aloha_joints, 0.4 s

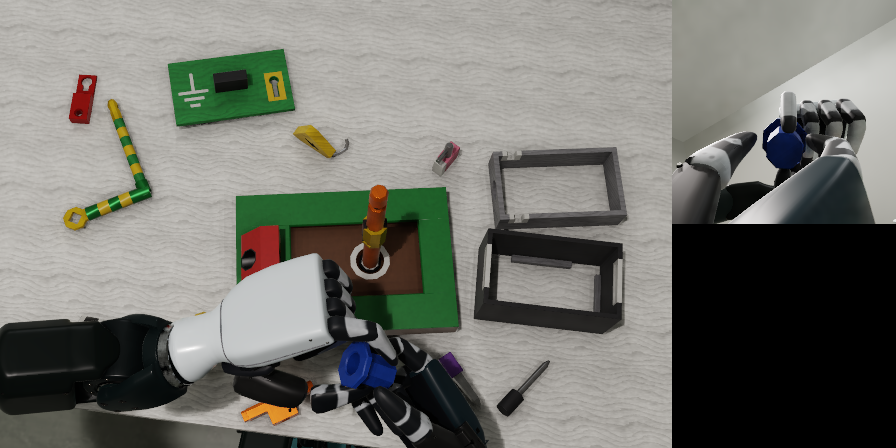R joints -16 -28 40 -32 67 2 -17, 339 -16 238, 19 66 72, 86 24 -45, 41, tips -6 62 201, 1 117 198, -12 80 139, -35 88 135, -57 99 133. L joints -65 48 -81 -21 12 -9 35, 338 -22 228, -28 -85 -44, 56 -52 65, 26, tips -15 84 185, -7 163 173, 5 111 123, 28 117 119, 51 127 115. Camera 196 -3 1006, 33 5 -94, 14 -99 0
[-1.139, 0.839, -1.410, -0.365, 0.201, -0.163, 0.613, 0.27, -0.015, 0.084, 0.185, -0.007, 0.163, 0.173, 0.005, 0.111, 0.123, 0.028, 0.117, 0.119, 0.051, 0.127, 0.115, -0.288, -0.480, 0.693, -0.556, 1.161, 0.028, -0.298, 0.43, -0.006, 0.062, 0.201, 0.001, 0.117, 0.198, -0.012, 0.080, 0.139, -0.035, 0.088, 0.135, -0.057, 0.099, 0.133]

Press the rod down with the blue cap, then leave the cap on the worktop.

[-1.141, 0.843, -1.411, -0.370, 0.201, -0.157, 0.610, 0.00, -0.015, 0.084, 0.185, -0.007, 0.163, 0.173, 0.005, 0.111, 0.123, 0.028, 0.117, 0.119, 0.051, 0.127, 0.115, -0.291, -0.483, 0.693, -0.557, 1.176, 0.033, -0.298, 0.00, -0.006, 0.070, 0.200, 0.000, 0.113, 0.197, -0.012, 0.080, 0.138, -0.035, 0.088, 0.135, -0.057, 0.099, 0.133]
